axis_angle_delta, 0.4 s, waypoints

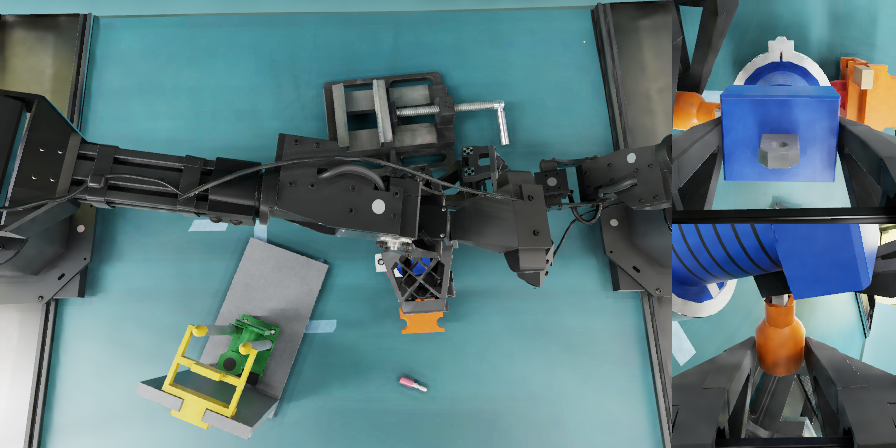R 20 -99 84, -1 94 -34, 31 33 89, 25. L -50 -96 128, 1 -27 -96, -100 -5 1, 58. Camera -142 2 673, 23 2 -97, -1 -100 -2

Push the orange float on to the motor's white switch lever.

right position: 0.2 0.1 0.0; rotation: -0.09 1.00 0.02 0.4; gripper: 4.1
left position: 0.9 0.0 -0.5; rotation: 0.47 -0.48 0.75 1.4; gripper: 4.6
